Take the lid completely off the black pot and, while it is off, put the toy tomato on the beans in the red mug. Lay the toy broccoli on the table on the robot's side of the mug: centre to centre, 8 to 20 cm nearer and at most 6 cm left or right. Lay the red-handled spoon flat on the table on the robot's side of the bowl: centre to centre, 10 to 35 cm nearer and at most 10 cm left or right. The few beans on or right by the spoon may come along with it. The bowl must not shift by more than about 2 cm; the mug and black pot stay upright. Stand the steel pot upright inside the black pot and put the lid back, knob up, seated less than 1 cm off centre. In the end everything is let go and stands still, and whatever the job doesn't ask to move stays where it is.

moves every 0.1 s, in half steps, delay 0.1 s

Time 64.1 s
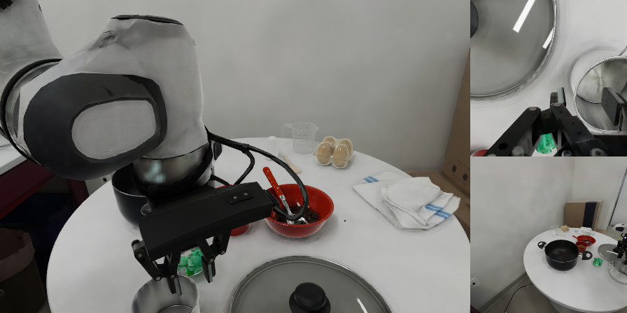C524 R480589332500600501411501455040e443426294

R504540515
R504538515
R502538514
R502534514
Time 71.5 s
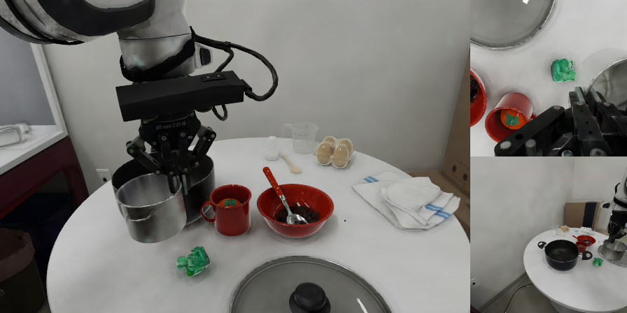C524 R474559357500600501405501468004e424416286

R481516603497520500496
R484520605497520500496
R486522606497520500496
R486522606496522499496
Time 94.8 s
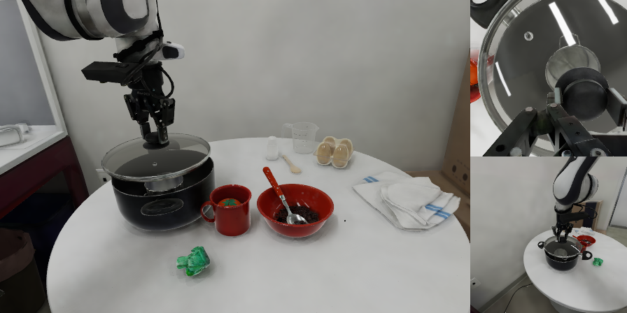C524 R451562413498600501416498555045e428432316

R508490519
R507492518
R506496512
R505500506
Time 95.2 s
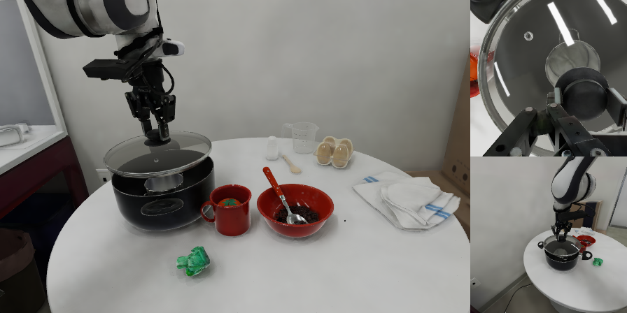C524 R452560415499600500417499555045e428432316

R504502501
R504502498
R502500497
hold
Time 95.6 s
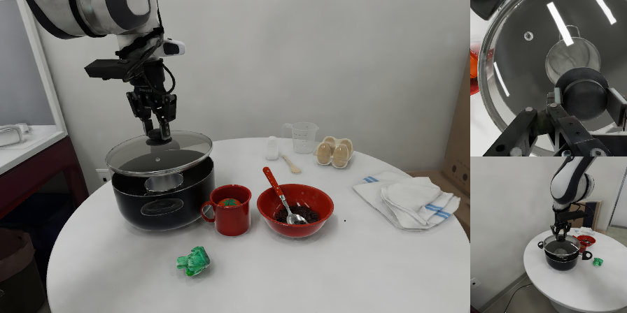C524 R453561415500600500417500555045e428433317

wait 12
R498518496
R498532493
R498542493
R497546498
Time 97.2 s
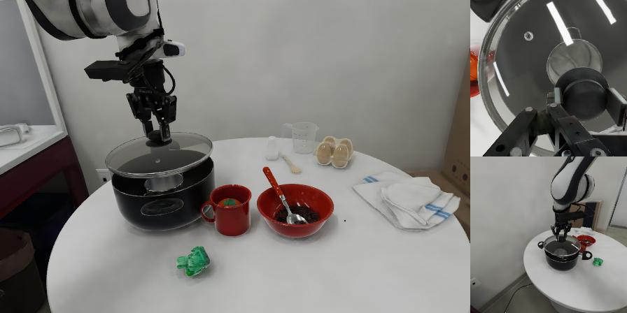C524 R452562414500600499417501555045e428433318

R499548504
R500538507
R501534508
R501530508
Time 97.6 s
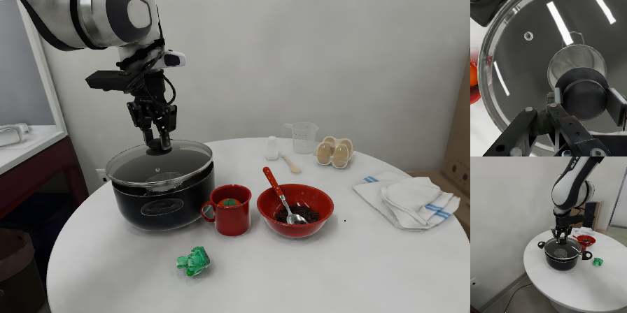C524 R452567413500600498416501555045e428434319

R501524508
R501524508
R501524508
R500526510
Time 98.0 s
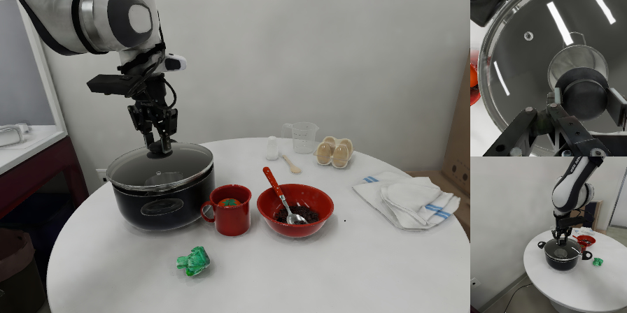C524 R452568413500600498416501555045e429435320

R500526510
R500526510
R501524508
R501524508
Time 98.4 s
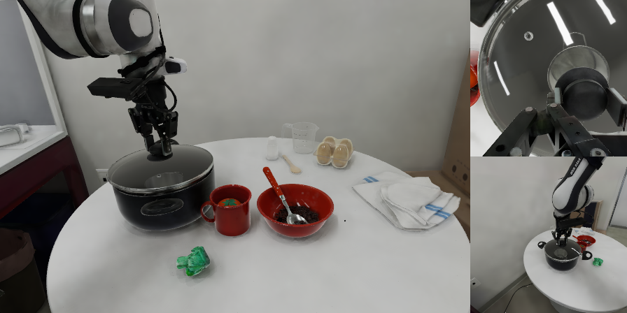C524 R452570413500600498416501555045e429436320

R501522508
R500520510
R500518510
R500516510
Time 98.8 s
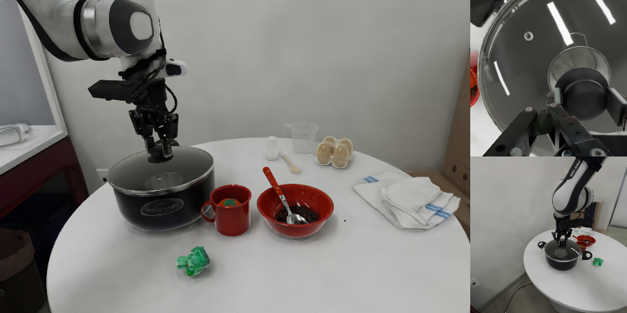C524 R452571413500600498416501555045e429436321

R500516510
R500516510
R501514508
R501512506
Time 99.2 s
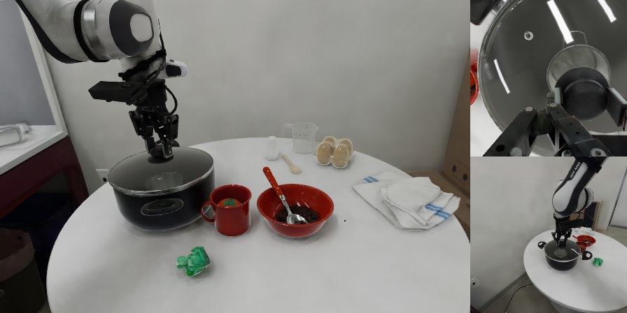C524 R452571414500600499416500555045e429437321

R499512504
R499510502
R498510499
R500504500
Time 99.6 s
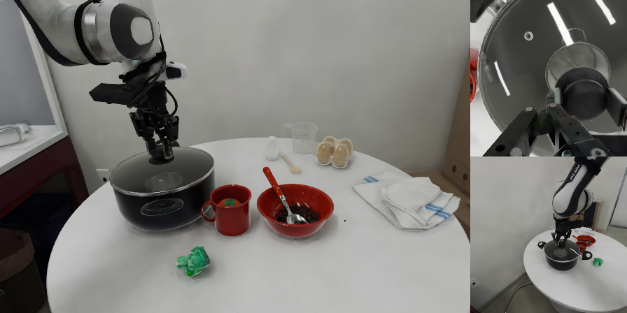C524 R452572414500600500417500555045e429437321

R500504500
R500504500
R500504500
R498504499499500502514
R498504499499500502514
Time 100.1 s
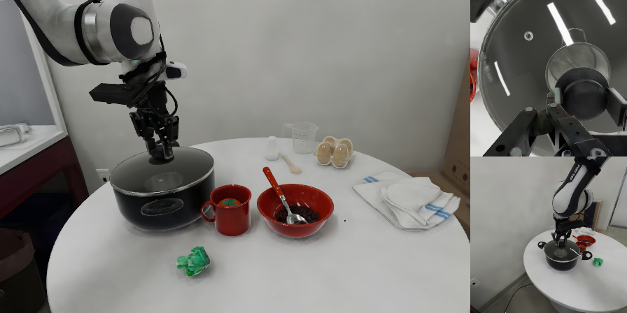C524 R452572414500600500417500555045e429437322

R498504499499500502514
R498502499500500500508
hold
R500494497
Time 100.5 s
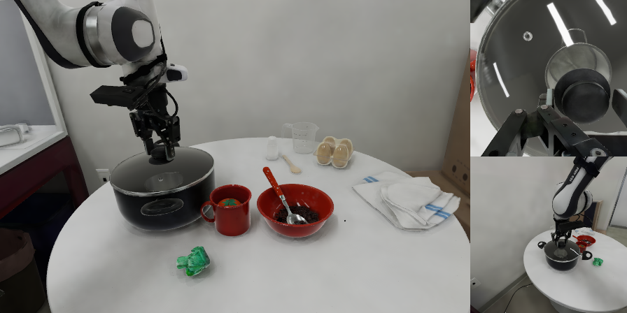C524 R452573415500600500417500555060e429438322

R500494497
R500494497
R500494497
R500494497
R500494497
R500494497
R500494497
R498496496
R499498494
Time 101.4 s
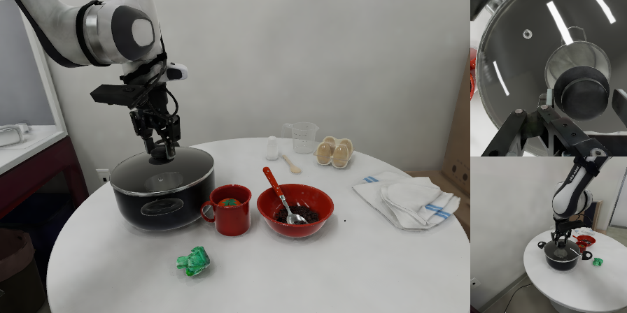C524 R452572415500600500417500555060e429438322

R498500493
R498502493
R498502496
hold
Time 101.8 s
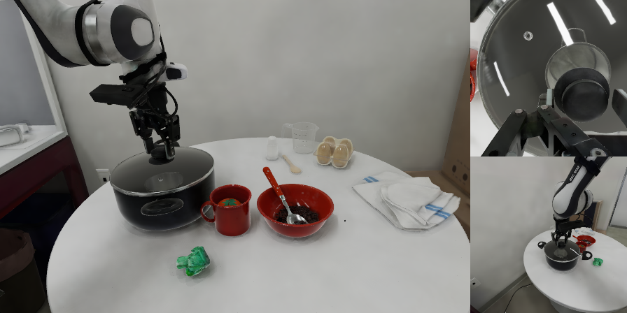C524 R452573414500600500417500555060e429437322

hold
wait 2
R502470501
R504440501
R528434496502492501500
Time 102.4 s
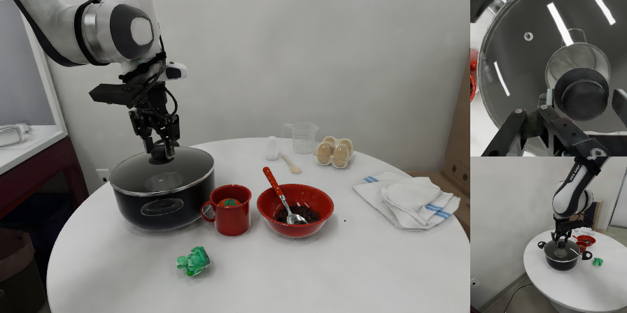C524 R453570415501600501417500555060e429436320

R548438489502482504500
R573468482504472505500
R587494477505466506500
R590514480508460509500
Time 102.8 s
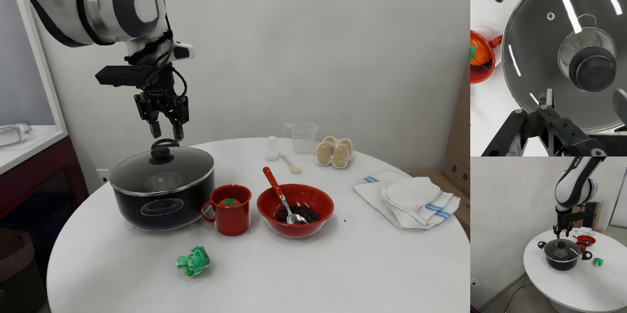C524 R462562414502600504412500547060e431433316

R587522487510458510500
R585526496514454511500
R585528503516452509500
R588530509518450506500
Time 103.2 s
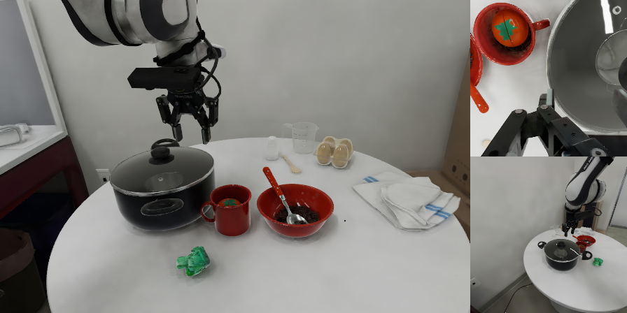C524 R476564409499600508404497527060e438435314

R590530513520450507500
R592528517521450506500
R596528519521452506500
R597528520522452504500
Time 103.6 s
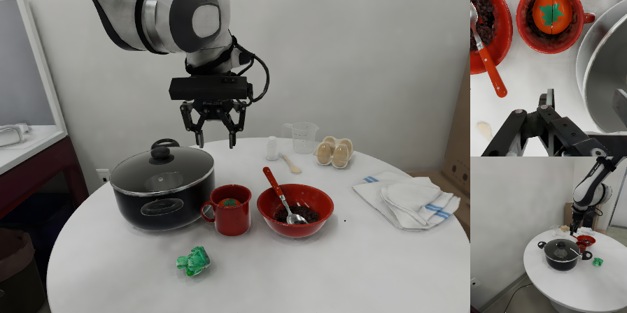C524 R492567407496599515400496499060e448439311

R597526520522454504500
R597526520520458503500
R590524523520464503500
R580522523518470503500
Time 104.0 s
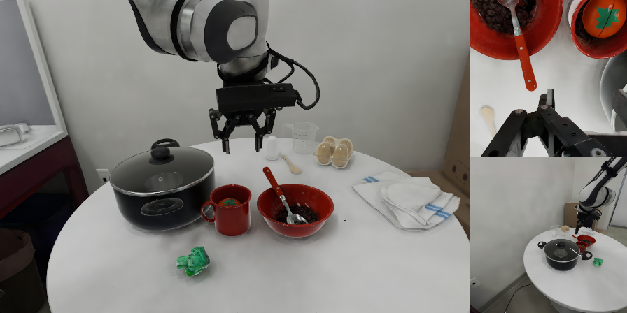C524 R504569406494598520402498481060e455443308

R566520525516474505500
R550516523514480505500
R540518523511484506500
R532518521508488506500
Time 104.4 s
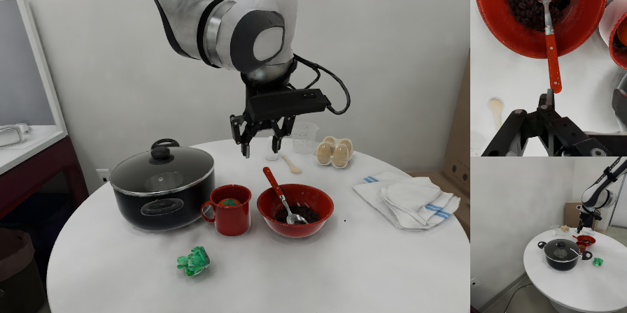C524 R512572406493597524404501471060e461448307

R527520520508490506500
R526520519508490506500
R525518516506492505500
R529518514506492505500
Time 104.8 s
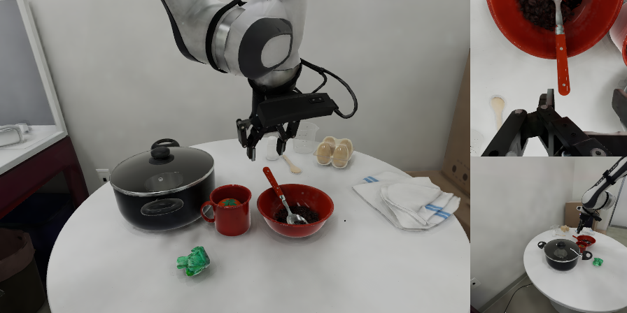C524 R514574407493597525405501468060e463450307

R529518514506492505500
R526514512505494506500
R522512511505494506500
R516508512505496506500
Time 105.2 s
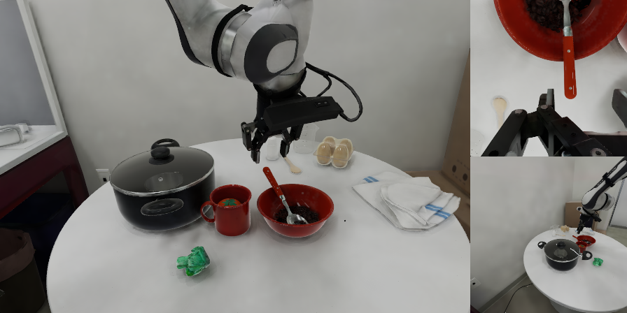C524 R516575407493596526406502467060e464452308

R513506510505496506500
R512506511504496505500
R513504510504496505500
R511506508504496505500
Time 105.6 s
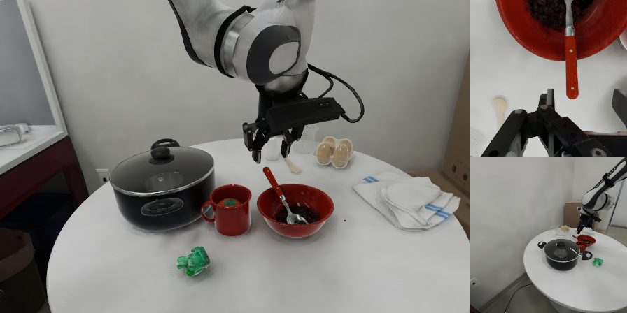C524 R516575408492596526406501466060e465453307

R508504506
R504504505
hold
R496498502
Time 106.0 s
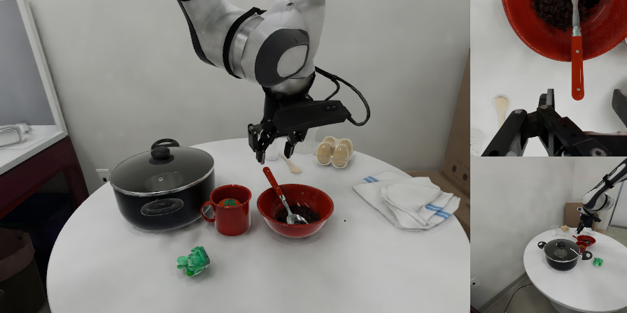C524 R518576409489596528406500465060e467456307

R494496501
R497496498
R498498496
R498498496
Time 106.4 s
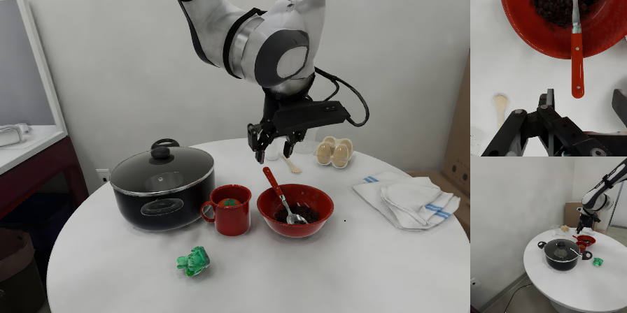C524 R518576409489595528406500465060e467456307

R498498496
R498498496
R498498496
R498498496
R498498496
R498498496
R498498496
R498498496
R498498496
R500500497
R501500496
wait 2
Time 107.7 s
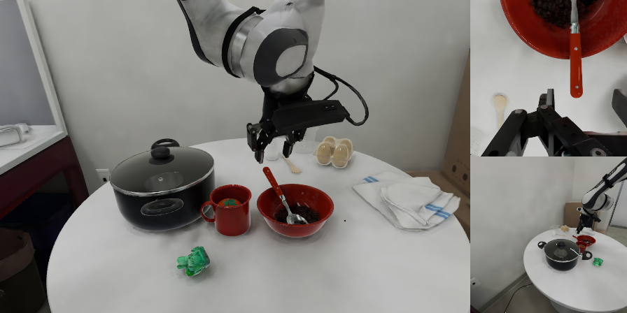C524 R517576409489596528407500464060e466455307

hold
hold
hold
R497520508500496500483
R494538511500490500483
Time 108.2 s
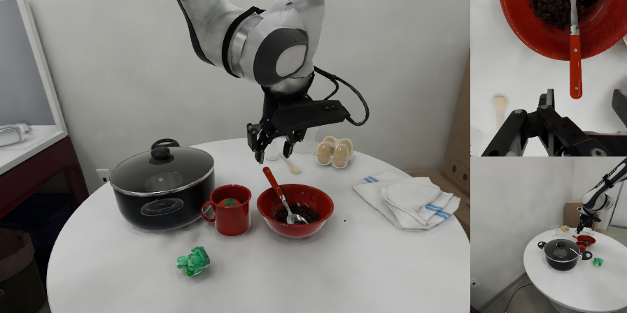C524 R517576409489596527407500464056e466455307

R496536512500490500486
R498546516502492501495
R503550520
R508550523
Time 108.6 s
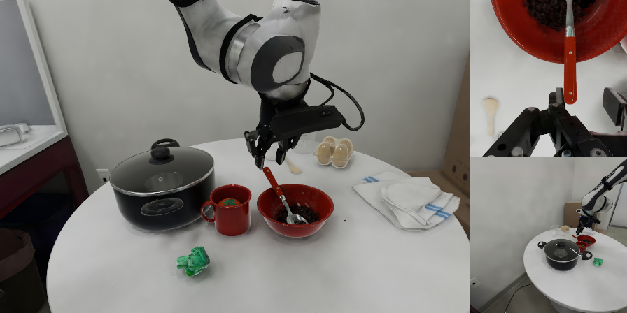C524 R515580408487596526408499461042e467457308

R511548526
R514542528
R514538528
R517536528504498495500
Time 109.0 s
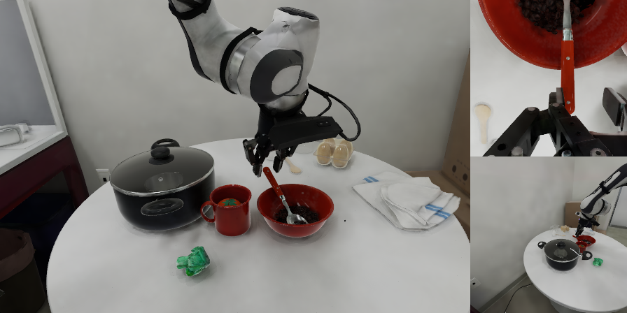C524 R514585409486596525408497460042e467460310

R515534526504498495500
R516534525504498495500
R516530525505500496500
R519526522505500496500
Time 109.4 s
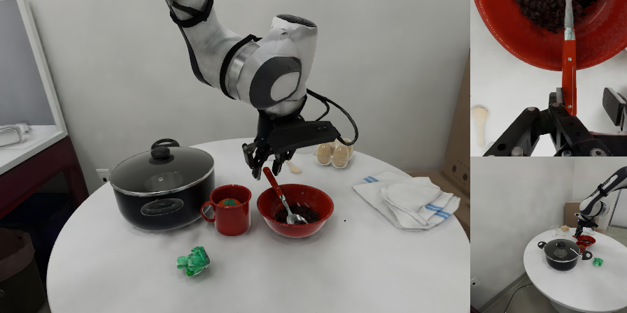C524 R513588410486596525409497460042e468462311

R518522519505500496500
R518518519504500495500
R518516519504500495500
R517516518504500495500
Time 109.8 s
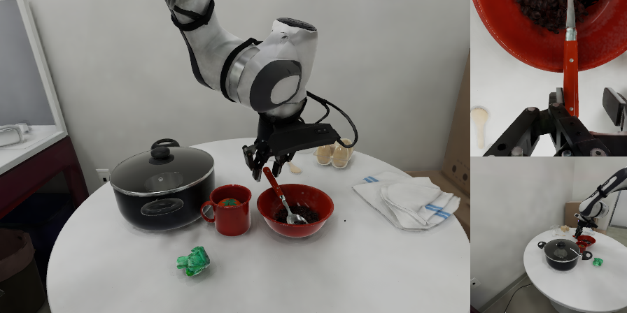C524 R514588411487596525408498460042e468463312

R514516515
R509514512
R504508508
R502500504
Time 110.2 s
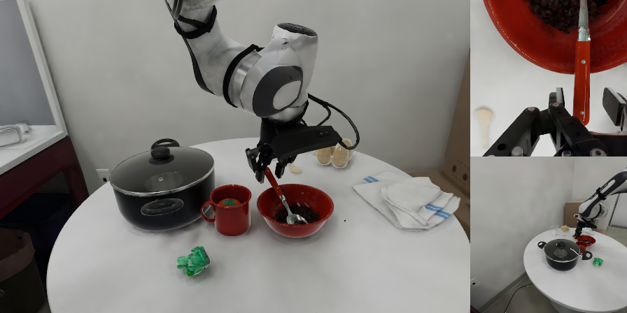C524 R516591412488596526409500459042e469466312

R499496502
R497494500
R496494499
R496496499
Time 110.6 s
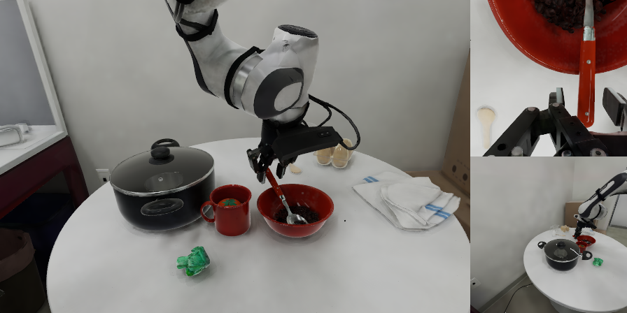C524 R516591413488596527409500459042e469466313

R497496498
R498496496
R498498496
R498498496
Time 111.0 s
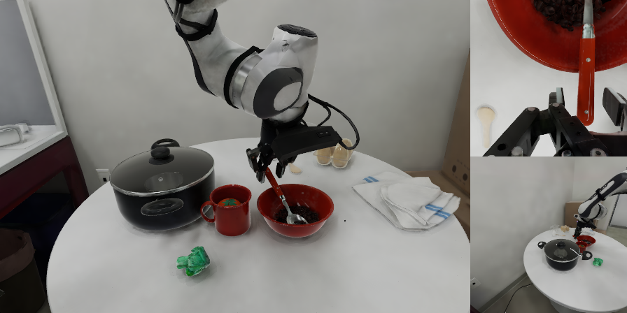C524 R516590413488596527408500460042e469466313

R498498496
R498498496
R498498496
R498498496
R498498496
R498498496
R498498496
R498498496
R498498496500498500460
R498498496500498500460
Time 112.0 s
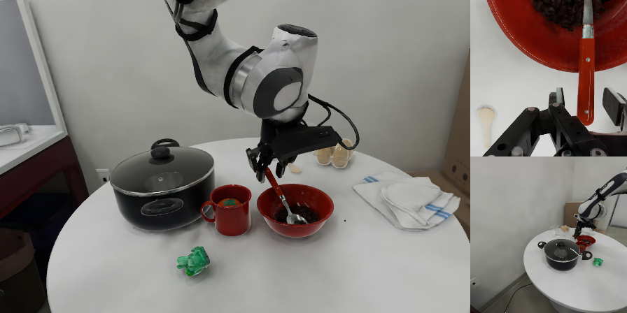C524 R516590413488596527408500460034e469466312

R498498496500498500461
R498498496500500500471
R498498499500500500480
R498500499500500500484
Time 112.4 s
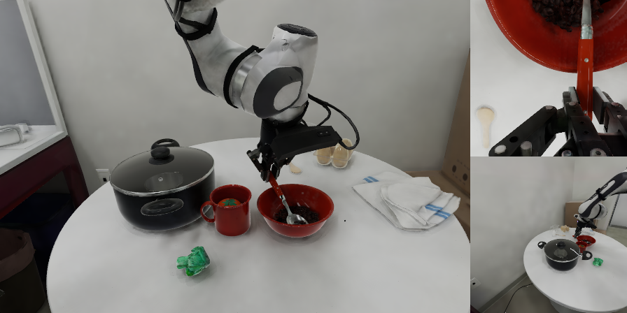C524 R516590413488596527408500460016e469466312

R500500500500500500484
R500500500500500500484
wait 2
R499484504
R498470509
R497440508488500496490
R495418506477500490490
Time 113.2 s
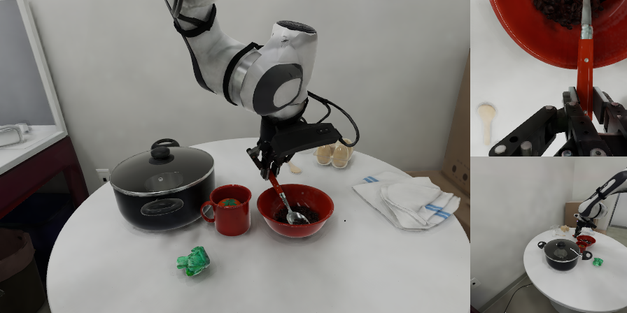C524 R515587413488596526409500459016e467463313

R498402503464500485490
R502394504454500478490
R505424506464502481490
R507456510478502486490
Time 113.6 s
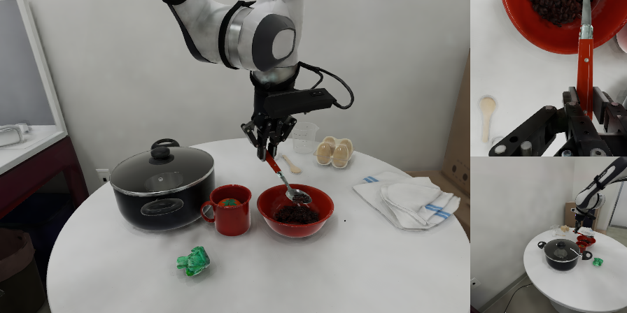C524 R513571413495600507409499458016e461457316

R512490507490502493490
R517510500494502495490
R517514500
R512512507
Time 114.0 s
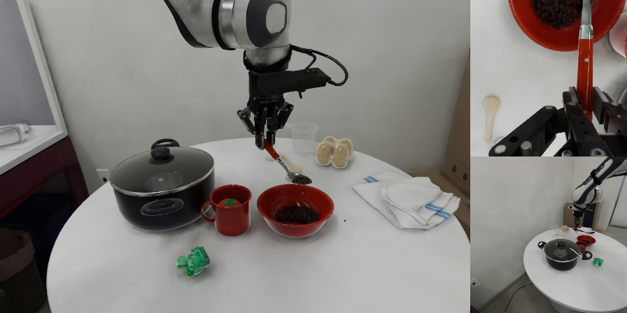C524 R514570412497600504409499459016e458455318

R506510512
R504508515
R502506511
R502502507
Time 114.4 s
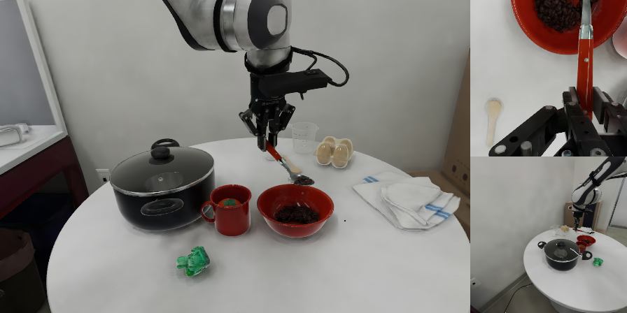C524 R515571413498600503409500459016e458456319

hold
hold
hold
hold
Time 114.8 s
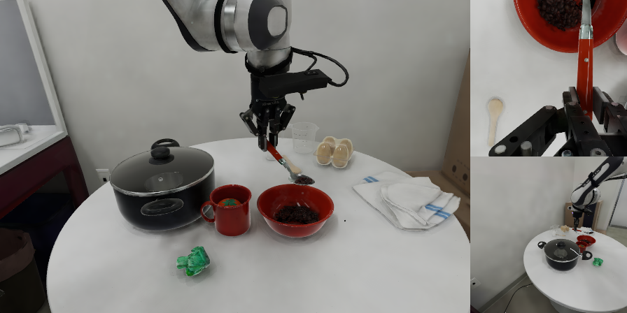C524 R516571414498600503409500459016e458457319

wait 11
R494506475
R487514453498500499490
R483520430495500496490
R479520414495500494490
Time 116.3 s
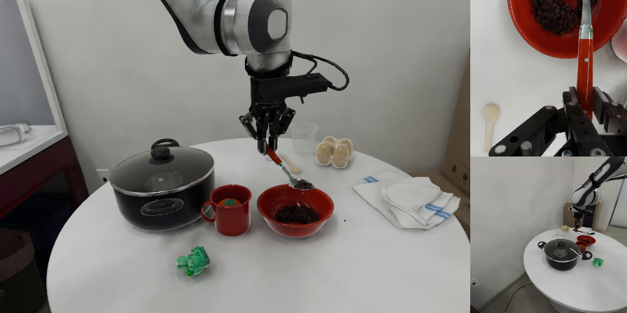C524 R514574409497600501409498459016e458456318

R478518406495500494490
R476516402493500492490
R475514399492502491490
R475514399492502491490
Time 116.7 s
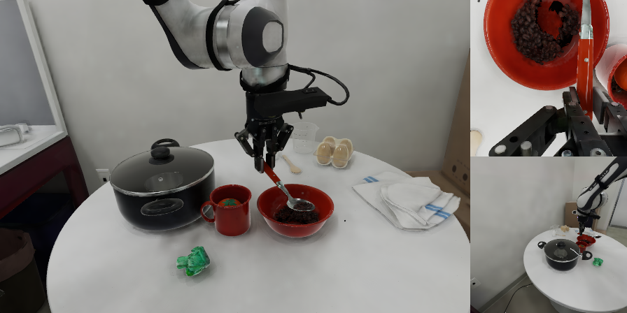C524 R512579396499600496409498459016e457450314

R474516401492502491490
R474518401492500491490
R474518404493500490490
R477522408493500490490
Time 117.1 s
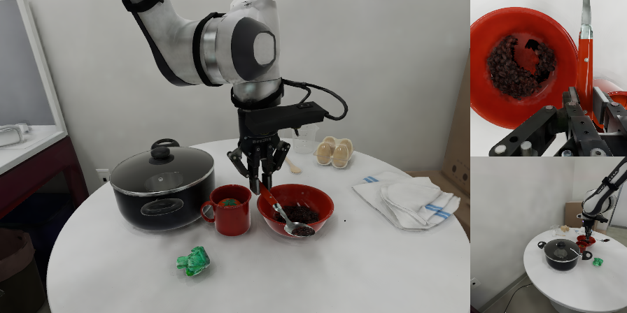C524 R508584381502599490409497459016e455445311

R477526410493500490490
R477526418493500490490
R477532423494500491490
R477536430494500491490
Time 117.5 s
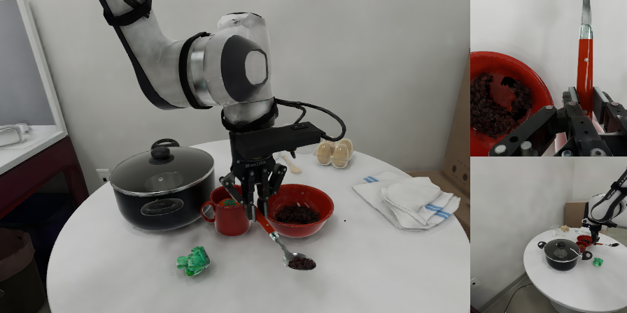C524 R505590367504599484409497459016e454443310

R483542442496500492490
R487542458496500492490
R492540471498500493490
R496530489500500493490
